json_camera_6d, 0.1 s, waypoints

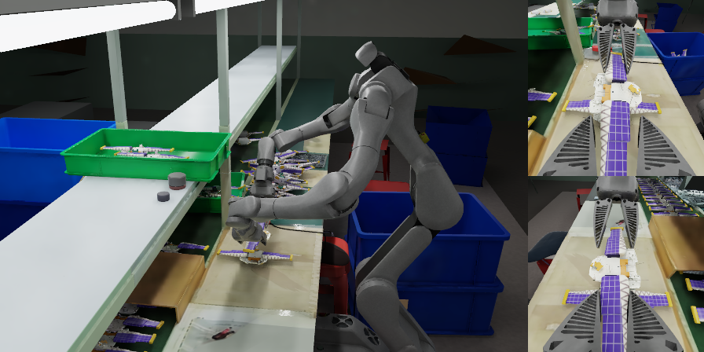R -20 186 2042, -10 91 -41, -99 -5 13, 47. L -40 238 1907, 12 38 92, 99 3 -14, 77. Camera 1013, 0 -94 -34
{"right": {"position": [-0.020, 0.186, 2.042], "rotation": [-0.099, -0.418, -0.903, -0.990, -0.047, 0.130], "gripper": 0.047}, "left": {"position": [-0.040, 0.238, 1.907], "rotation": [0.081, -0.923, 0.377, 0.990, 0.031, -0.139], "gripper": 0.077}}

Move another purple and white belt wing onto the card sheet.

{"right": {"position": [-0.020, 0.187, 2.042], "rotation": [-0.107, -0.423, -0.900, -0.989, -0.049, 0.141], "gripper": 0.002}, "left": {"position": [-0.041, 0.240, 1.907], "rotation": [0.079, -0.919, 0.385, 0.992, 0.034, -0.122], "gripper": 0.079}}
